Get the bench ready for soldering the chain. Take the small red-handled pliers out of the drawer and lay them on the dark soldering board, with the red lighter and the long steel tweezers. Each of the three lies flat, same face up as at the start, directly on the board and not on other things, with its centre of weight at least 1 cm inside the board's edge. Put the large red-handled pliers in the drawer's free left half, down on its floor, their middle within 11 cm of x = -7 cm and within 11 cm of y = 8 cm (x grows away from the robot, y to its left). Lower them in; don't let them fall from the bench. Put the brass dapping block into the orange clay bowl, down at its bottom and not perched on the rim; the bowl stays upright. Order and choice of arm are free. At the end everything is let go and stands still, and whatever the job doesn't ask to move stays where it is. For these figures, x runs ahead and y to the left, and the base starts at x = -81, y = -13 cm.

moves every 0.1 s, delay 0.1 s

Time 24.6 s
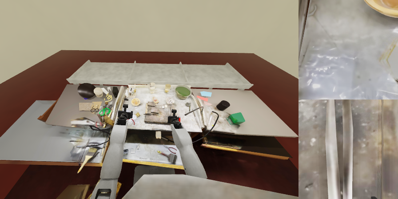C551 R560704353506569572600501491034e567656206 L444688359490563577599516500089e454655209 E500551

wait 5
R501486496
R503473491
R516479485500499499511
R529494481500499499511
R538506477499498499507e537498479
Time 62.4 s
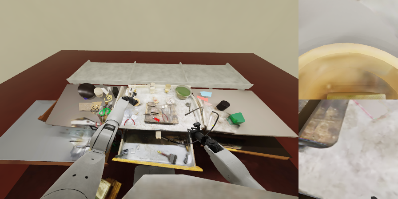C551 R590687316481564574597500524034e630631173 L460707407538576553581500442059e444629275 E500551

hold
hold
hold
L499487498
L498474497
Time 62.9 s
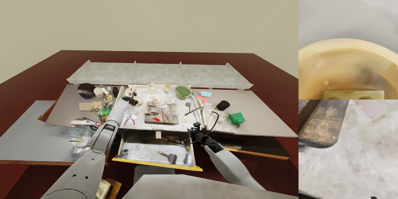C551 R590687316481564574597500524034e630631173 L460707406537576553581500442059e444630274 E500551

L495466488501498500500
L489477487501496500500
L486477478501494500500
L488489467500491500500
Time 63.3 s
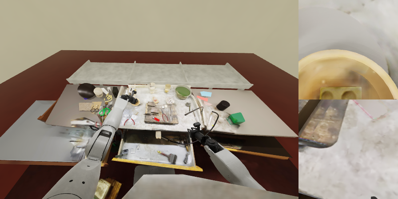C551 R590687316481564574597500524034e630631173 L460696403535576554583501444059e439635266 E500551

L493494460501490498500
L492504457500489499500
L497508468499493499500
L498505470500493499500
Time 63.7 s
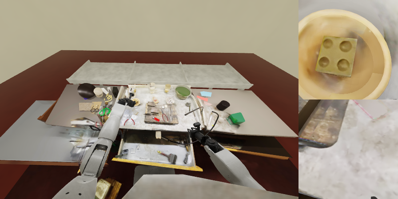C551 R590687316481564574597500524034e630631173 L456693390528576559590502456059e436643250 E500551

L497499470501491499500
L498494465503489498500
L500502473500493498500
L502508469499494498500
